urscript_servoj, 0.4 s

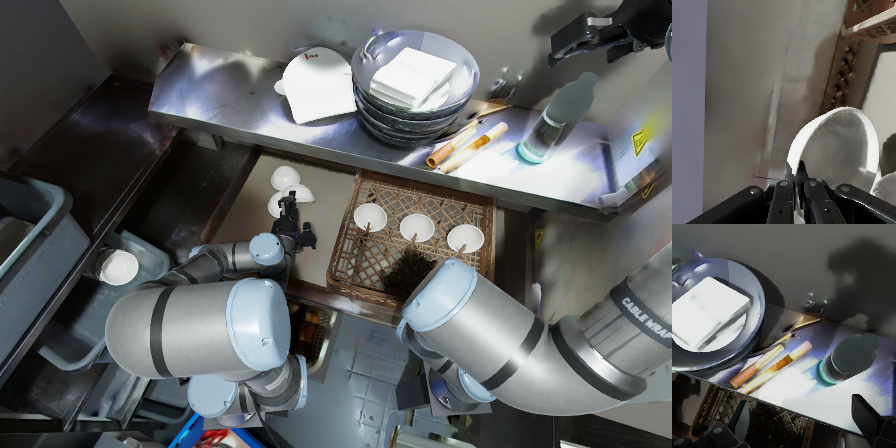R joints 44 -102 42 -53 -69 -43, 373 -356 746, 51 -1 -86, 2 -100 3, 88. L joints -88 -94 -137 -132 -79 -100, 540 139 189, 99 -16 -5, -7 -16 -98, 6. Camera -86 38 1063, 51 -3 -86, -5 -100 0
servoj([0.7704, -1.7793, 0.7355, -0.9257, -1.2021, -0.7537]) # right
rq_move(0) # right
servoj([-1.5311, -1.6375, -2.3940, -2.2974, -1.3709, -1.7368]) # left
rq_move(237) # left

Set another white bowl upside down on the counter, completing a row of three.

servoj([-1.3313, -1.6268, -2.5742, -2.0431, -1.2486, -1.5872]) # left
rq_move(255) # left
